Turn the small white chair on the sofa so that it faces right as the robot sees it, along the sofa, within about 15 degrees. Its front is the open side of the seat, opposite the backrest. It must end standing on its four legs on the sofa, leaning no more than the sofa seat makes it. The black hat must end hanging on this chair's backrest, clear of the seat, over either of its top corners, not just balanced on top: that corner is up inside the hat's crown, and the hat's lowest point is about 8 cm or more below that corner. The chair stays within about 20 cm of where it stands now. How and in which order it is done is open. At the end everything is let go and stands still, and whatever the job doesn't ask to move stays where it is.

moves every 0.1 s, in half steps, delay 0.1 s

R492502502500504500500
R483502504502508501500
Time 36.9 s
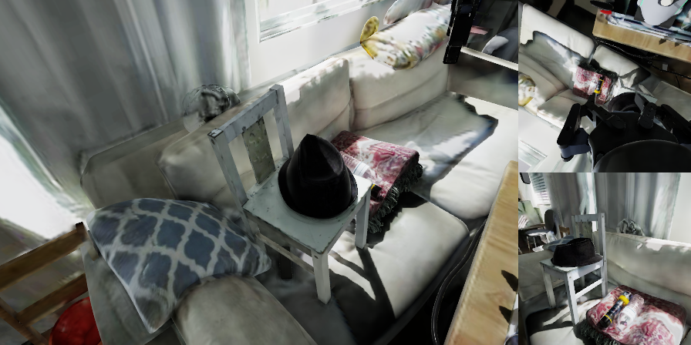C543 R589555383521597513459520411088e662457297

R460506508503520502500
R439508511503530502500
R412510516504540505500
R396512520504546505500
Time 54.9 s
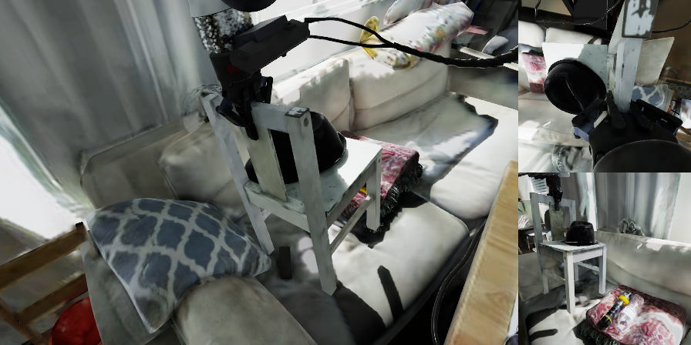C543 R495584360520598492435508424018e594480336

R487574513512496500490
R490554513512498500490
R493550515511500502490
R496544514512500500490
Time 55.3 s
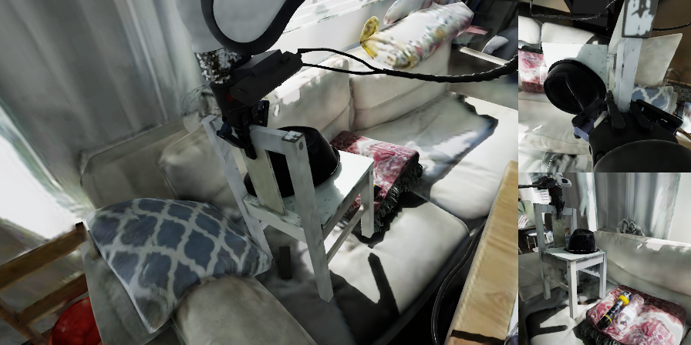C543 R494595360521598492436507423018e590485338

R499532513512500500490
R499530513512500500490
R500526512512500500490
R500518512513500501490
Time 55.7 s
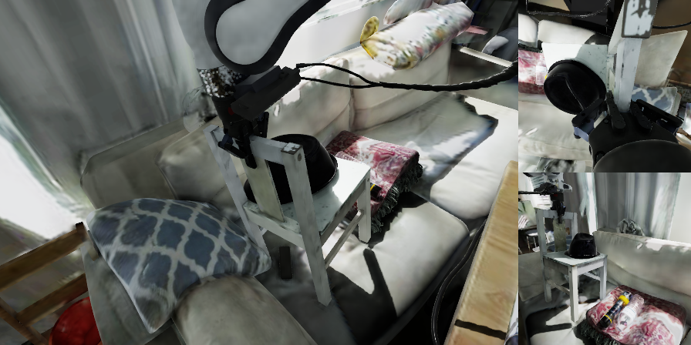C543 R493600360521598492436507423018e588487339

R500516512513500501490
R501514513513500501490
R503510511512500500490
R504514512512500500490
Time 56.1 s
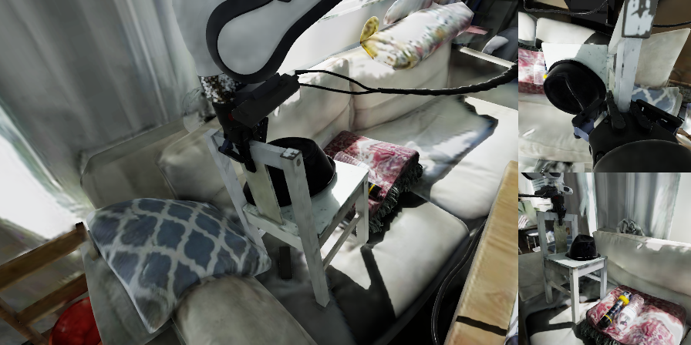C543 R493602360520598492436507423018e588488339

R504520512512502500490
R504524512512502500490
R504526512512502500490
R505526515512502500490
R505526515512502500490
R507524516512502500490
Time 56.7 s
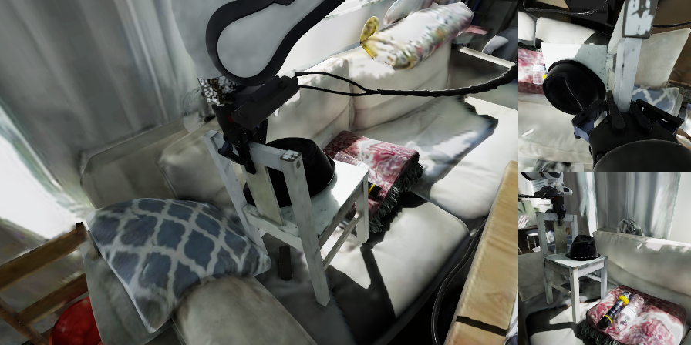C543 R493603360520598492437507423018e587489339

R505522515512502500490
R507522516512502500490
R507522516512502500490
R506520513510502499490
R507512507507500500490
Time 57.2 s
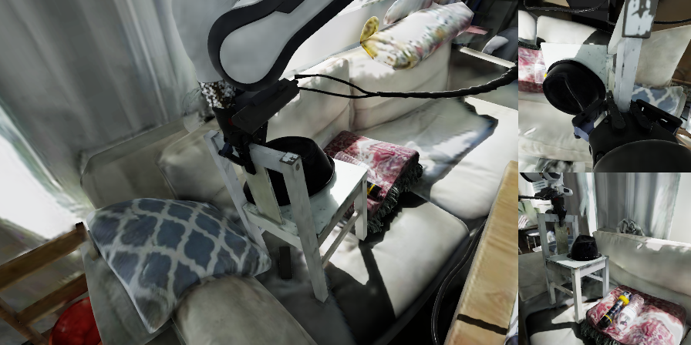C543 R493605361520598496436510423018e587489339

R506508501
R506506501
R506506501
R506506501
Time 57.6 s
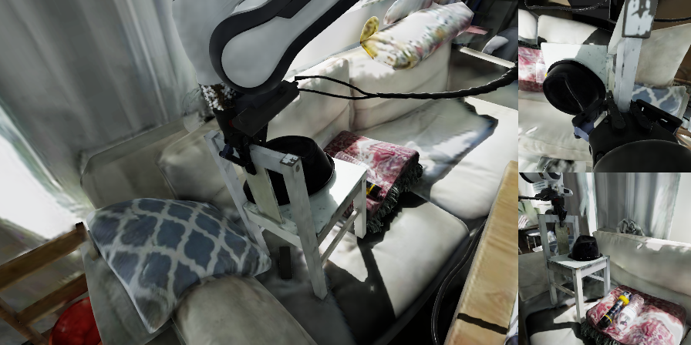C543 R493605361520598496436510423018e587489339

R505506503
R504506505
R503506507
R501506506
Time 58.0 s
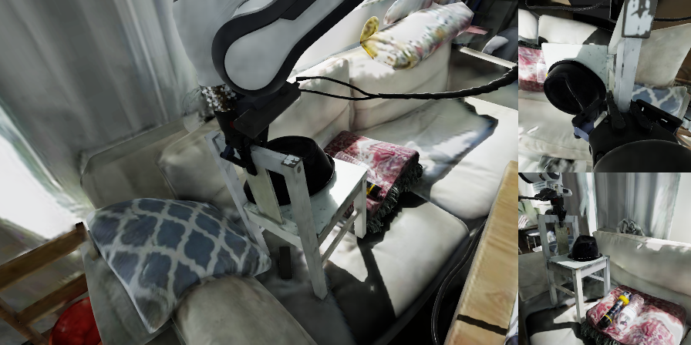C543 R493605361520598497437511424018e587489339

R500506504
R500506504
R500506504
R499502502500502500540
R500500500500502500540
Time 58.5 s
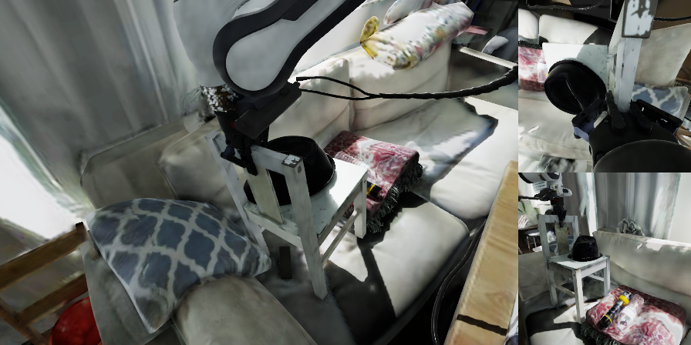C543 R493605361520598498437511424018e587488339

R500500500500502500540
R496500491494500501533
R495498482492500502523
R495498478492500502514
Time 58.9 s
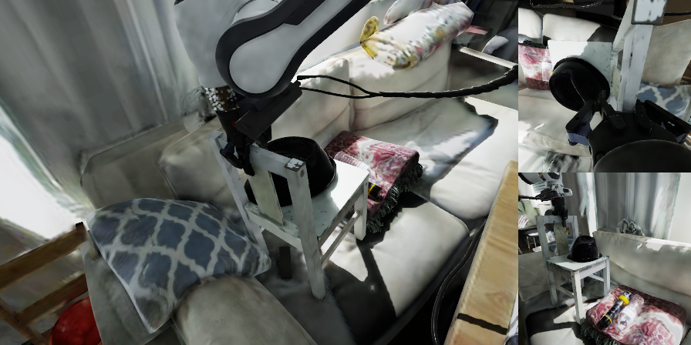C543 R494605364521598501436515424055e587488339

R493498477492500502500
R493498477492500502500
R496498481492500502500
R496498488494498501500
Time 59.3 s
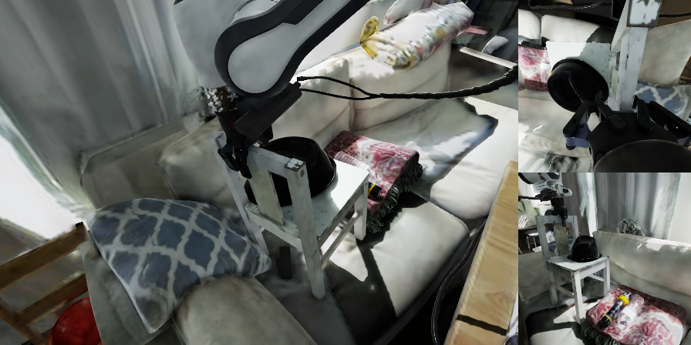C543 R494605362521598499435513425060e587488338

R499498494
hold
hold
R499490502
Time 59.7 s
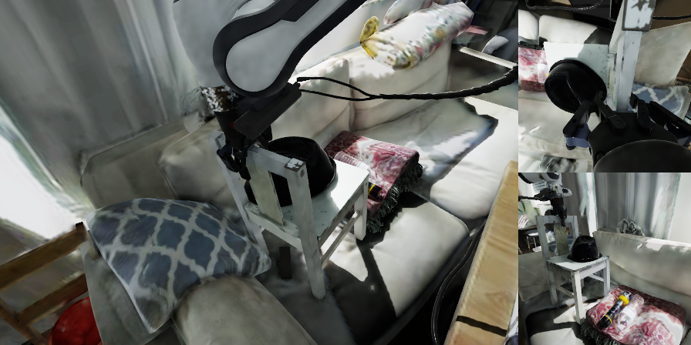C543 R493605361520598498436512424060e587488338

R496480502
R491452504
R488428504
R486398508
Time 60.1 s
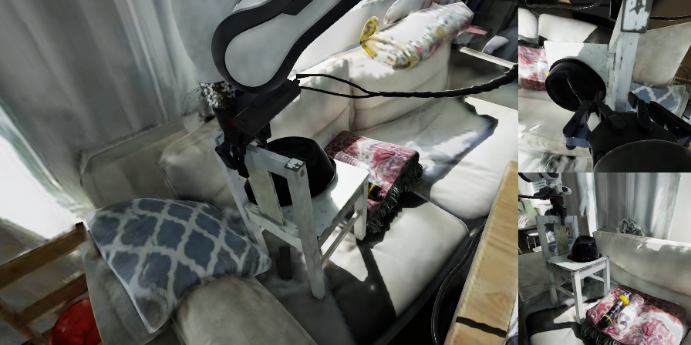C543 R492601361519598498436511424060e588487338

R482376510
R492376524498506499500
R503386533497508501500
R526418552495514504500
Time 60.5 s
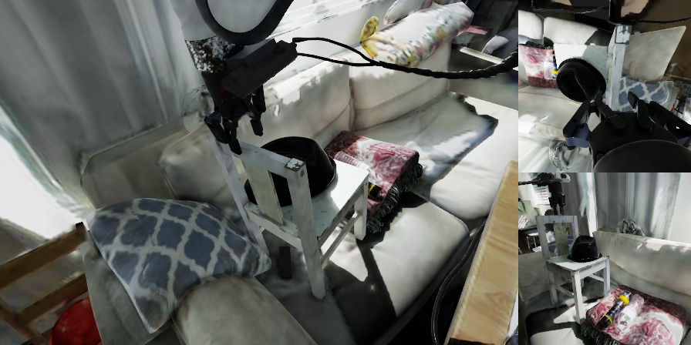C543 R490583363517598498435510425060e592482337

R545444568494518506500
R551468565495518504500
R566492565496520507460
R571506561498522511460
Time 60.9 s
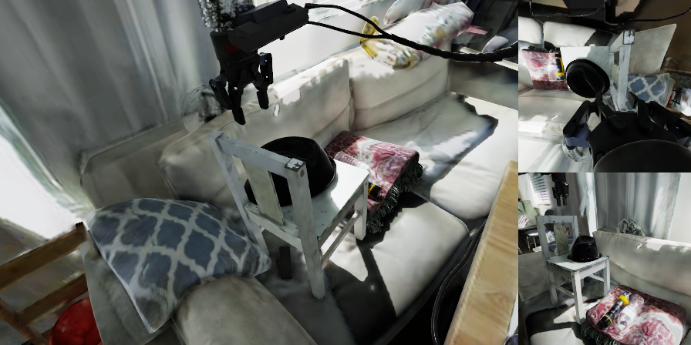C543 R495575372513599494429505430057e598478338

R572514555498522511460
R582522549499526513469
R586528544498528515479
R584532536498528515489
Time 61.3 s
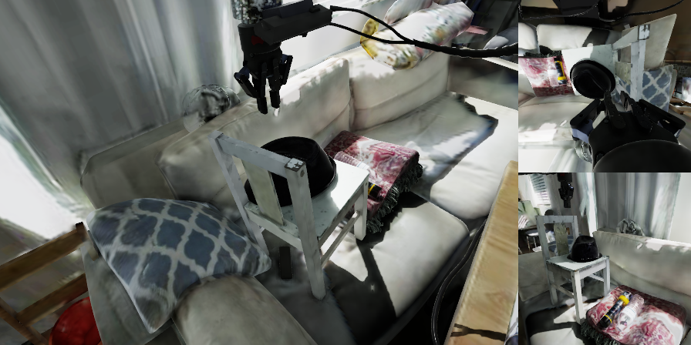C543 R504578381505599490420498440017e605472339

R587538531498530515500
R588542529498530515500
R584540524499530516500
R586542525499530516500
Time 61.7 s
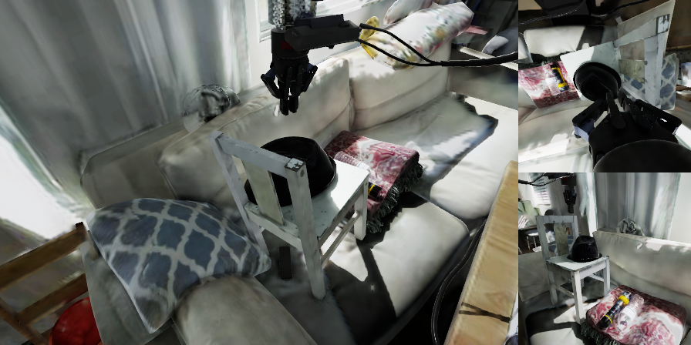C543 R515585386495599488412490453016e612468338

R586542525498530518500
R581540525498528515500
R583540526497530517500
R582542528498530518500
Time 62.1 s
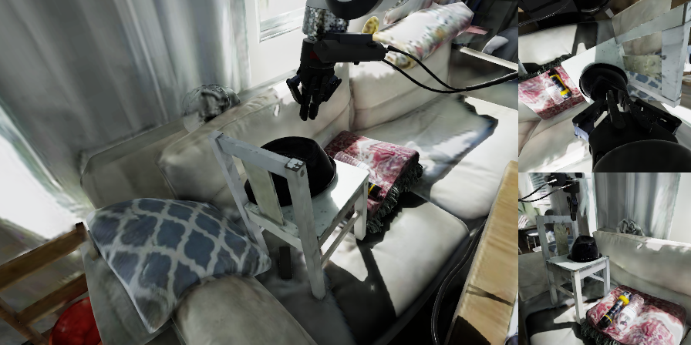C543 R527592390485598488407482467016e618465338

R576540526499528516500
R574546525499528516500
R570550525498528515500
R557546519498524515500
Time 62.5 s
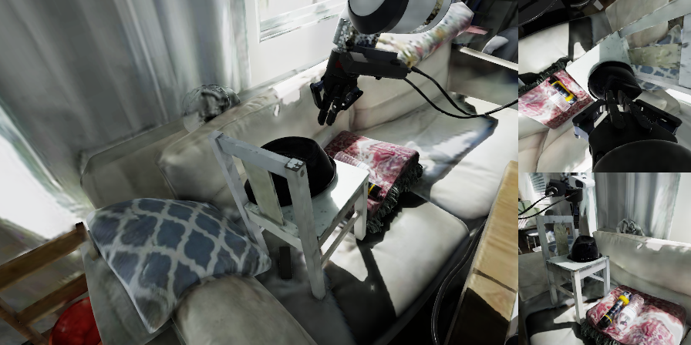C543 R538600395474596490405473483016e621464338

R547554515497522512500
R532558513497520512500
R521562511498516511500
R508552510497510508500
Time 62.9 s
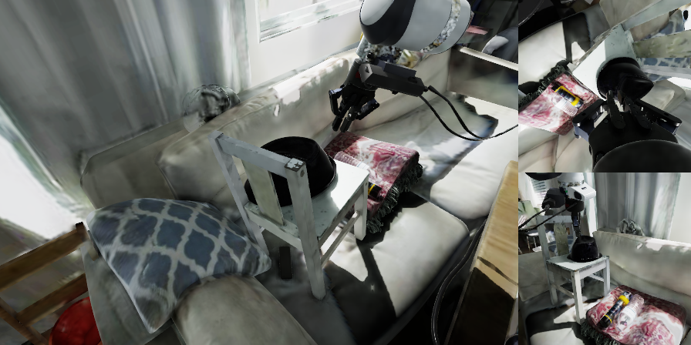C543 R547607396467594492406467494016e622464341

R501548510499508506500
R495544508499508506500
R490540508499506506500
R491538506499504506500
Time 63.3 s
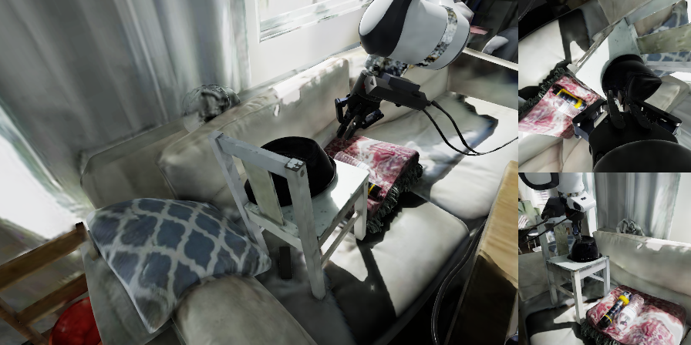C543 R550613397465593494406465499016e621466345

R489534507499504506500
R487528509499504506500
R486526508499504506500
R485524509499502506500
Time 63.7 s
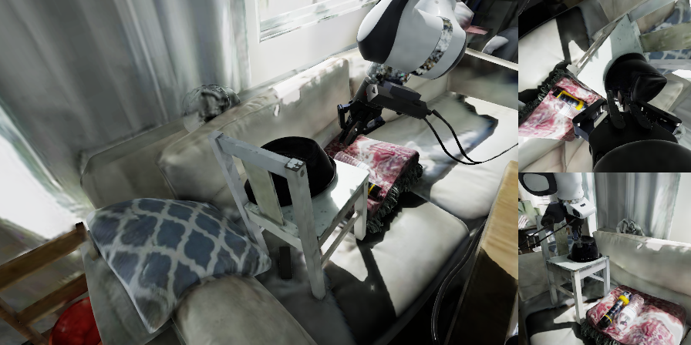C543 R551617397464593495407464501016e621468348

R483524508497502505500
R482520510
R479516511
R474510512
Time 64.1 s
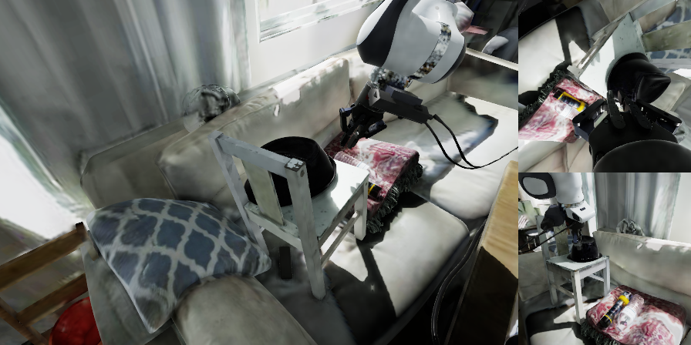C543 R552619397463593494407463502016e621469350

R472508511
R471506512
R471506512
R476506511
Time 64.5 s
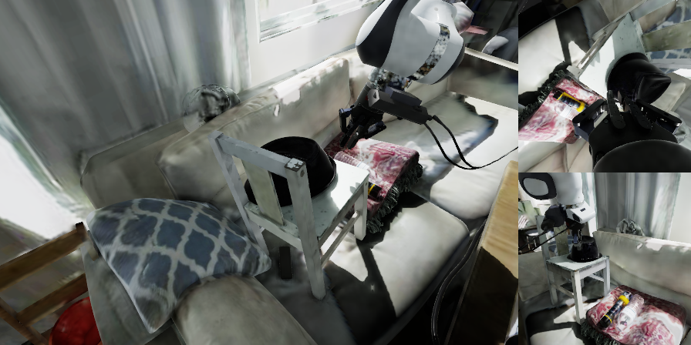C543 R551619397463593494407463502016e621470351

R485508509
R492506505
hold
hold
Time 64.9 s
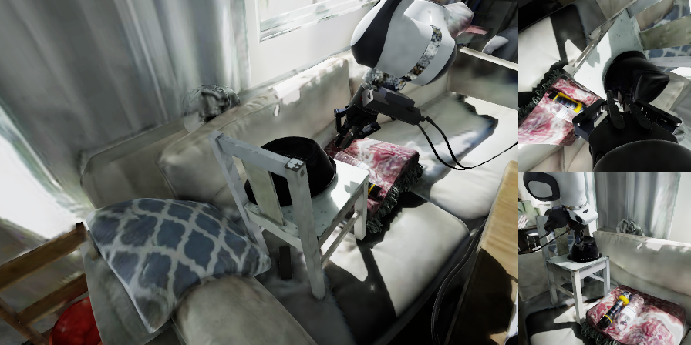C543 R549620398461592493408461503016e620471353

R501496498
R502494497
R504496498
R504496498
R504496498
R504496498
R504496498
R504496498
R504496498
R504496498
R504496498
R504498498
R505498496
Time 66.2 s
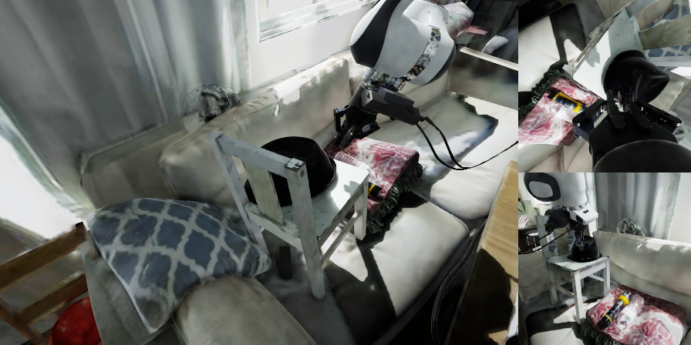C543 R549620399461592494408461503016e620471353

R502500497
hold
hold
hold
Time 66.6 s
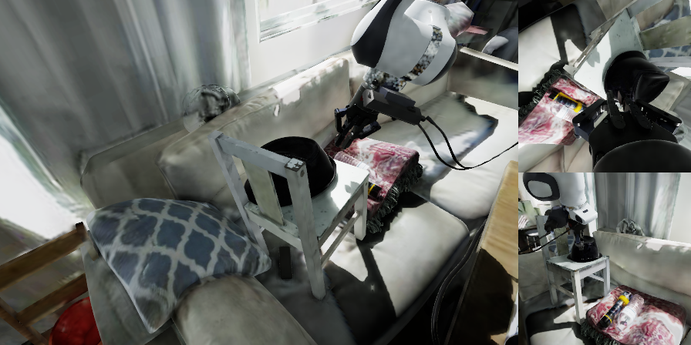C543 R549620398461592494408461503016e620471353

hold
R497508498
R495516497500502500500
R488536493
R482556491503504499500
R481572493
R482578496
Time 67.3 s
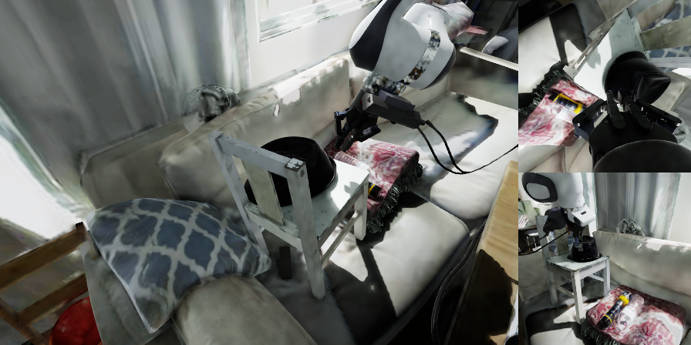C543 R549623396462592495408462503016e619473354

R482564505
R484558514
R487548518
R487540518
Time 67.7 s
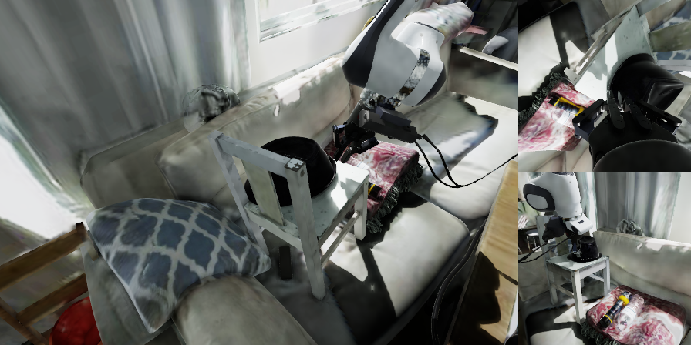C543 R549630394463593495407463503016e617478360

R486536515
R487534513
R485532512
R488534511
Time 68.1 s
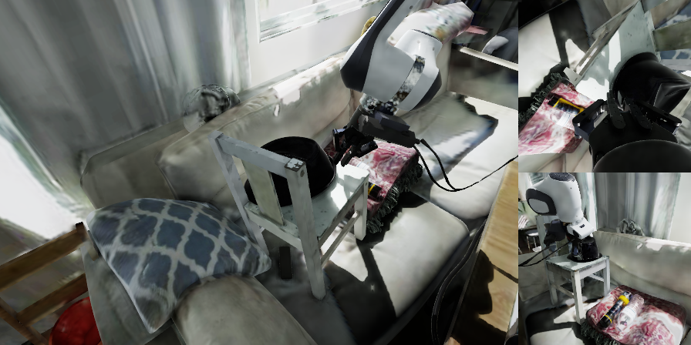C543 R549633395463593495407463503016e618481363

R488534511
R487530513
R487526513
R487524513
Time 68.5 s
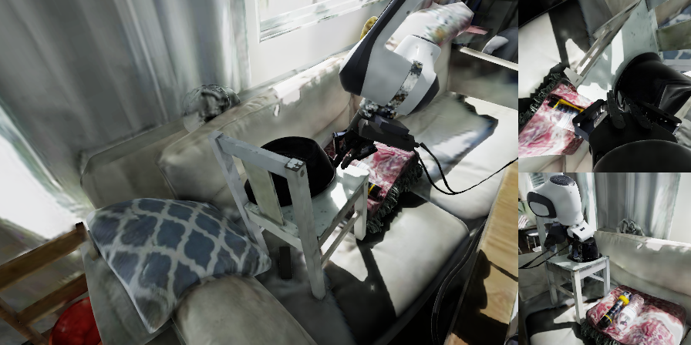C543 R550636394463593495407463503016e618483366

R485520512
R485518512
R485518512
R486518510
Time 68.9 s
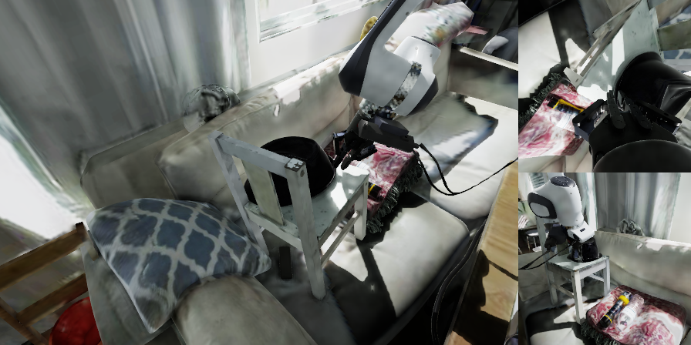C543 R549636395463593495407463503016e619484367

R486518510
R487518509
R491516506
R495512504
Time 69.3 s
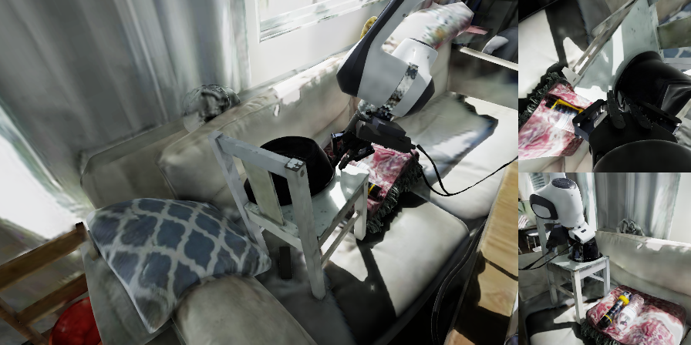C543 R548638396462592495408462504016e619485368

R499502502
hold
R502502497
R498500496500500500484
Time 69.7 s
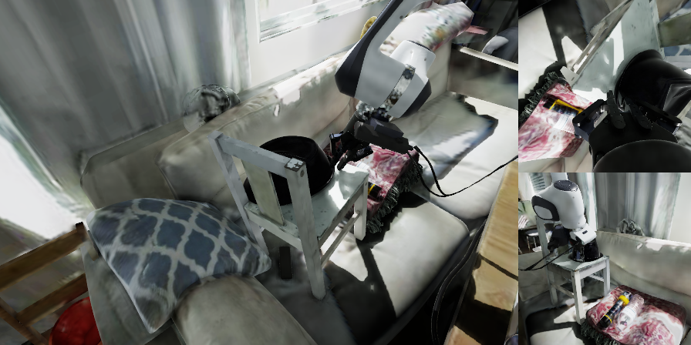C543 R548638397461592496408461504016e619486369

R496500495500500500484
R496500495500500500487
R503502495499500497495
R503502495
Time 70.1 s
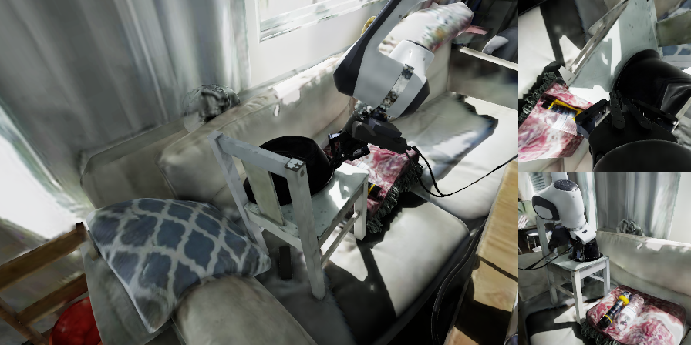C543 R546637397461592496408461505004e619486369

R500502496
R503494495
R505486496
R511464497
R517444499
R522422499
R525404497
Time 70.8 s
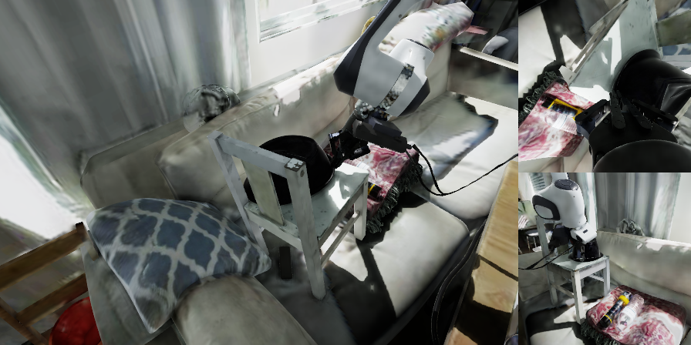C543 R547636398461592496408461504004e618484367

R525404490
R526414485
R524434480
R523452479
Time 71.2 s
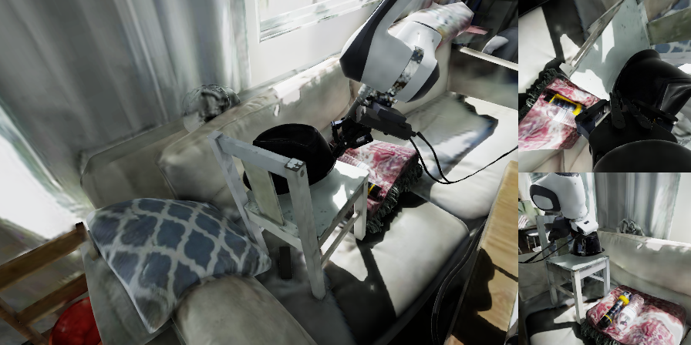C543 R548627400460592497408460504004e619478361

R520466479
R517472480
R516472482
R512470489
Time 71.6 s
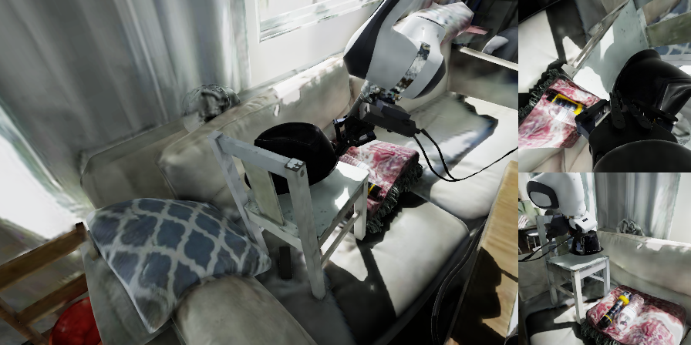C543 R549627397461592495408461503004e619476358

R507468497
R500470504
R497478508
R497490508
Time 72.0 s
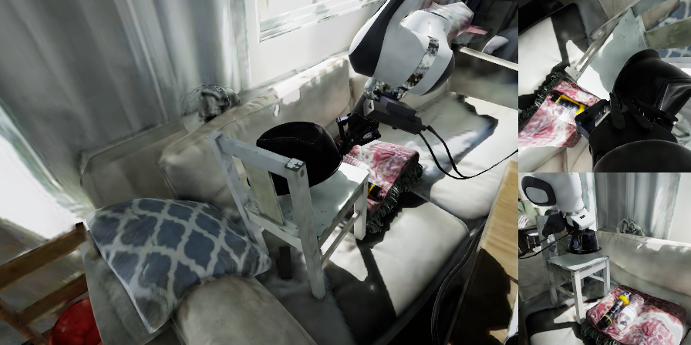C543 R550623396462592495408462504004e620473355

R500502504
R498508503
R499510502
R496508502
R496508502
R496508502
R496508502
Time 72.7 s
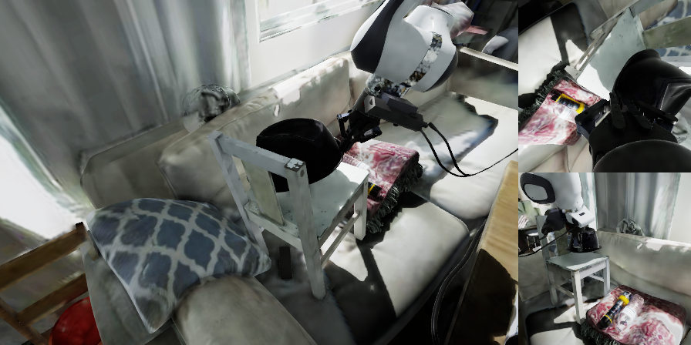C543 R551622396462592496408462505004e620472354

R495506504
R494504506
R493500507
R495500508
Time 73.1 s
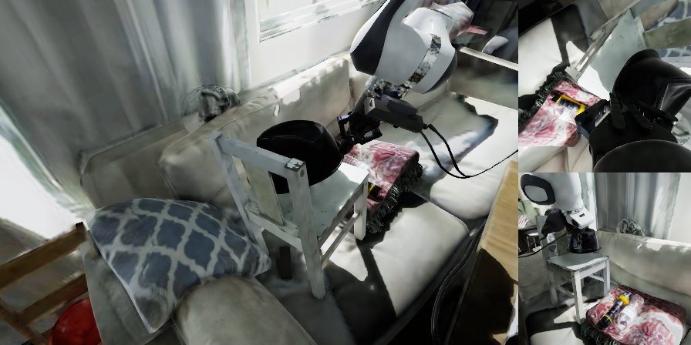C543 R550623396462592495408462505004e620473354

R497500505
hold
hold
hold
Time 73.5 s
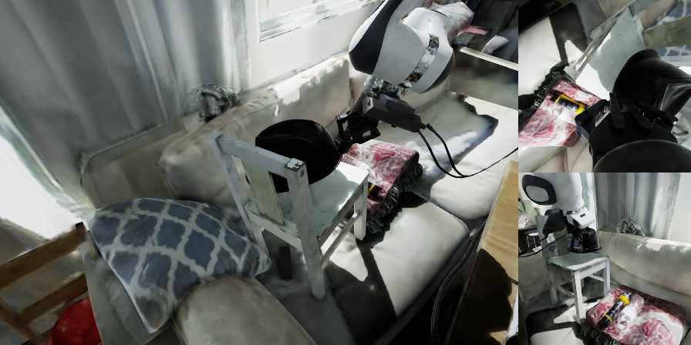C543 R550623397462592495408462505004e620473355

hold
hold
hold
hold
hold
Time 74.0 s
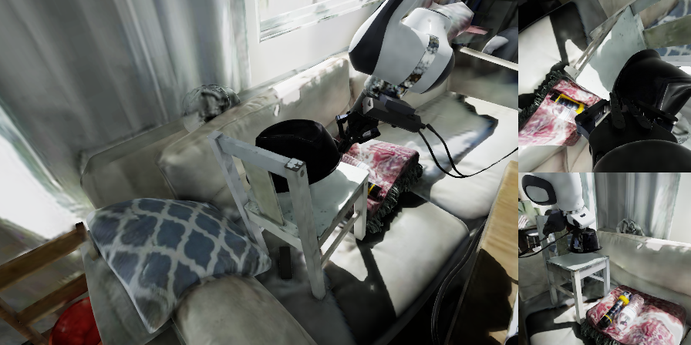C543 R550623397462592496408462504004e620473355

R501490506502496501496
R503482511502492501496
R504462524502482501496
R507440535502474501496
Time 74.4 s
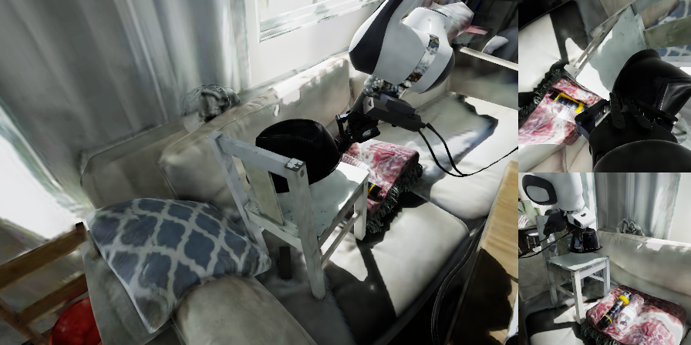C543 R550623398462592496408462500004e621472354

R511410550502464501496
R515386559502460501496
R511366559502456501496
R505358553503452499496
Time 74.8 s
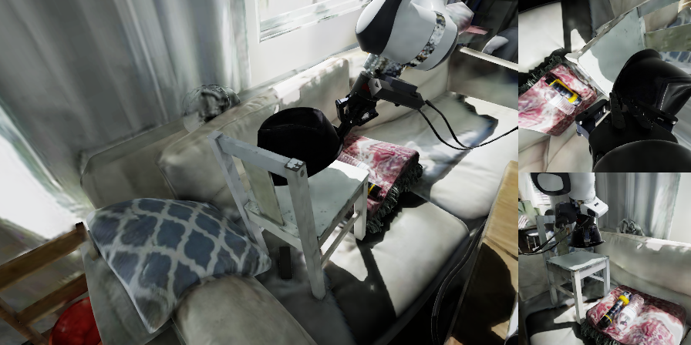C543 R550611408462592491410461480004e624469351

R495354542503450499496
R489354533503448499496
R480352525503446499496
R475352522504446498496
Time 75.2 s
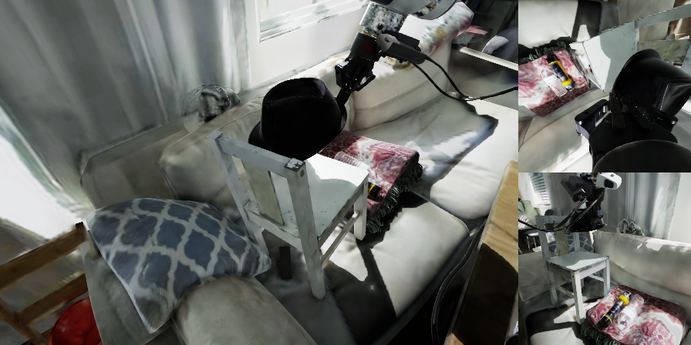C543 R548591416465592484419461457004e628465346

R471350520504446498496
R469352519504446498496
R467358515502446497496
R465366511502446497496
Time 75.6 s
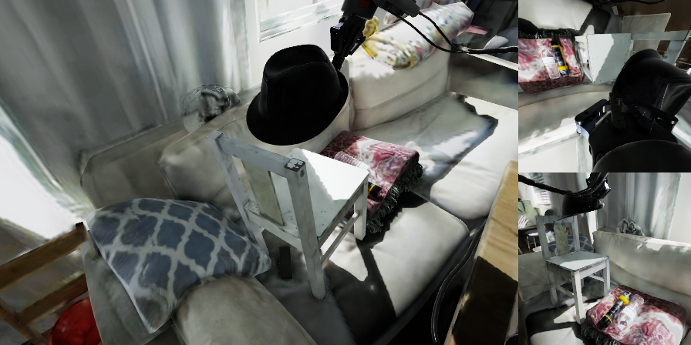C543 R542570420469593479434463435004e629463343

R455390496502444497496
R442414483504444498496
R429450463502444497496
R421474448502446497496
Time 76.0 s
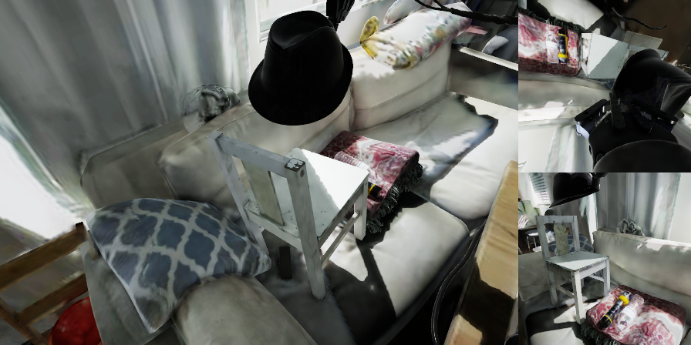C543 R535554418475594475454466418004e627464344

R439492457500460496496
R442498454500462496496
R441498451503458495496
R453496459502464497496
